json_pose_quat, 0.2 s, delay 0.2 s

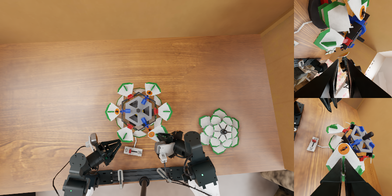R 213 -91 238, 39 69 -60, 88 -10 46, 5. L 190 90 233, 50 -80 -34, 58 2 81, 19. Camera 271 -28 1115, 12 -2 -99, -4 -100 1
{"right": {"position": [0.213, -0.091, 0.238], "rotation": [0.098, -0.602, -0.663, -0.434], "gripper": 0.005}, "left": {"position": [0.190, 0.090, 0.233], "rotation": [0.574, 0.701, 0.423, 0.011], "gripper": 0.019}}

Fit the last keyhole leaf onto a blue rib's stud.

{"right": {"position": [0.216, -0.090, 0.232], "rotation": [0.097, -0.607, -0.661, -0.430], "gripper": 0.000}}
